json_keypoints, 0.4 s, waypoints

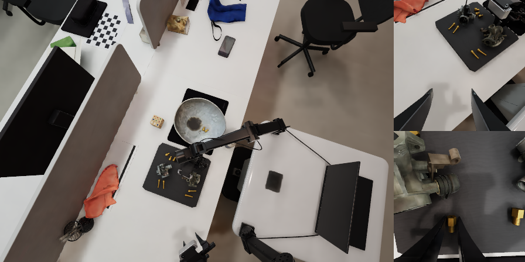R 405 69 29, 1 34 -94, 100 -9 -2, 21. L 286 377 168, 54 -39 -74, -58 -81 0, 60. Camera 378 61 967, 6 -19 -98, -94 -34 1
{"right": {"points": [403.3, 27.7, 141.5, 384.0, 71.0, 29.4, 425.1, 67.2, 28.4]}, "left": {"points": [221.0, 423.7, 257.5, 263.1, 344.8, 168.2, 309.4, 409.5, 168.3]}}

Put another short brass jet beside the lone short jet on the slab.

{"right": {"points": [400.8, 28.9, 146.5, 378.0, 74.1, 34.9, 426.7, 69.5, 33.8]}, "left": {"points": [221.2, 423.6, 256.9, 263.3, 344.5, 167.6, 309.9, 409.8, 167.7]}}
